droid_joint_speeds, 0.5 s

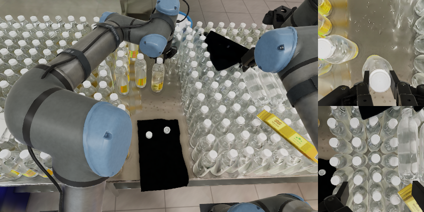R joints -81 -73 -99 -85 88 7, 438 -380 406, 23 0 -97, 2 -100 0, 88. L joints -112 -121 -70 -67 96 -23, 659 -77 229, 22 1 -97, 2 -100 -1, 31. Camera -3 -1 864, 54 -8 -84, -5 -100 7

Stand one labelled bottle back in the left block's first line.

[0.00, 0.00, 0.00, 0.00, 0.00, 0.00, 0.00, 0.03, 0.10, -0.14, 0.04, -0.01, 0.03, 1.00]
